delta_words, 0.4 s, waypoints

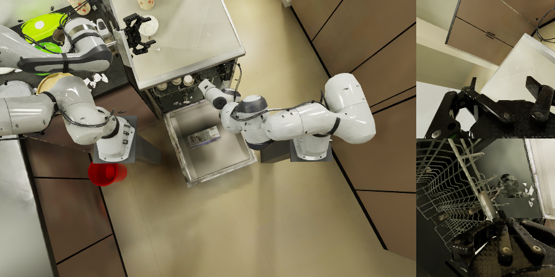R -22 1378 599, -25 75 61, -12 60 -79, 0. L -222 866 616, 80 28 53, 4 86 -52, 88. Camera 1129, 0 98 18, 100 0 0

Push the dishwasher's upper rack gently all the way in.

R down 2 away 2 tipaway 0 open 1 L right 0 tipaway 0 close 1
